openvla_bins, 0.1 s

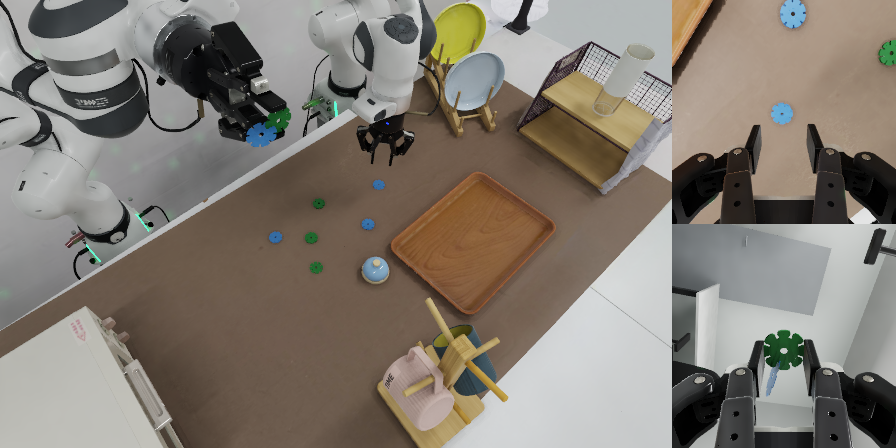R -68 -113 464, 68 58 -44, 12 -68 -72, 32. L 116 -164 1111, -3 62 79, -99 -14 7, 43. Camera 957, -1 -55 -83

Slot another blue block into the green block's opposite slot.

128 128 128 133 132 125 0 128 131 133 130 129 127 122
